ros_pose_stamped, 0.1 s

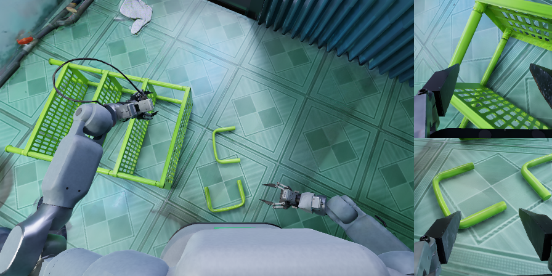R 172 -139 126, 23 80 -55, 96 -27 0, 62. L 534 313 274, 53 -41 -75, -85 -24 -47, 74. Camera 159 103 1103, 26 0 -97, -1 -100 0
right_pose: {position: {x: 0.1716, y: -0.1386, z: 0.1255}, orientation: {x: -0.701, y: -0.533, z: -0.379, w: 0.286}}
right_gripper: {position: 0.0623}
left_pose: {position: {x: 0.5345, y: 0.3128, z: 0.2740}, orientation: {x: -0.703, y: 0.615, z: -0.356, w: 0.021}}
left_gripper: {position: 0.0736}

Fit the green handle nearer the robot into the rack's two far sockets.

right_pose: {position: {x: 0.1591, y: -0.1170, z: 0.1154}, orientation: {x: -0.675, y: -0.563, z: -0.366, w: 0.307}}
right_gripper: {position: 0.0615}
left_pose: {position: {x: 0.5597, y: 0.3114, z: 0.2652}, orientation: {x: -0.676, y: 0.652, z: -0.342, w: 0.030}}
left_gripper: {position: 0.0733}
